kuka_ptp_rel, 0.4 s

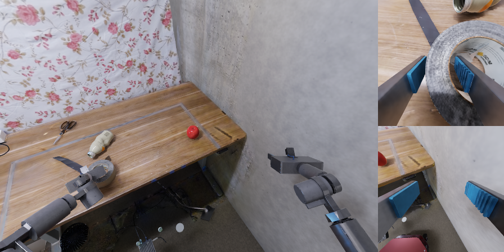R joints 115 -86 73 77 -7 -53 -159, 526 -393 185, 76 -3 -65, -3 -100 2, 74. L joints -104 -83 120 -56 29 53 -83, 509 482 37, 49 39 -78, 62 -79 -1, 43. Torso joints 388. Base. Head 0 45. Camera 60 0 831, 71 0 -70, 0 -100 0

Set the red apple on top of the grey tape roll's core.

L: PTP_REL {A1 0.01, A2 -0.05, A3 0.01, A4 -0.28, A5 0.03, A6 0.12, A7 -0.06}
L: GRIP(73.9)
